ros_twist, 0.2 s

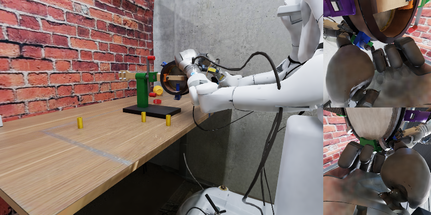R 363 -25 250, 40 87 -30, -57 -3 -82, 10, tips -59 -153 225, -58 -171 225, -30 -140 134, -6 -137 139, 10 -146 127. L 378 -5 253, 39 -87 -30, 67 5 74, 69, tips -69 132 220, -69 214 219, -28 153 120, -7 157 116, 12 161 110. Camera 28 820 242, 52 -83 -22, -85 -53 0

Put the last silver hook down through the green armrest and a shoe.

right_twist: {linear: {x: 0.000, y: 0.000, z: 0.000}, angular: {x: 0.00, y: 0.00, z: 0.00}}
right_gripper: {position: 0.000}
right_thumb: {thumb_x: 0.000, thumb_y: 0.000, thumb_z: 0.000}
right_index: {index_x: 0.000, index_y: 0.000, index_z: 0.000}
right_middle: {middle_x: 0.000, middle_y: 0.000, middle_z: 0.000}
right_ring: {ring_x: 0.000, ring_y: 0.000, ring_z: 0.000}
right_little: {little_x: 0.000, little_y: 0.000, little_z: 0.000}
left_twist: {linear: {x: -0.012, y: 0.021, z: 0.016}, angular: {x: 0.00, y: 0.00, z: 0.00}}
left_gripper: {position: 0.072}
left_thumb: {thumb_x: 0.000, thumb_y: 0.000, thumb_z: 0.000}
left_index: {index_x: 0.000, index_y: 0.000, index_z: 0.000}
left_middle: {middle_x: 0.000, middle_y: 0.000, middle_z: 0.000}
left_ring: {ring_x: 0.000, ring_y: 0.000, ring_z: 0.000}
left_little: {little_x: 0.000, little_y: 0.000, little_z: 0.000}
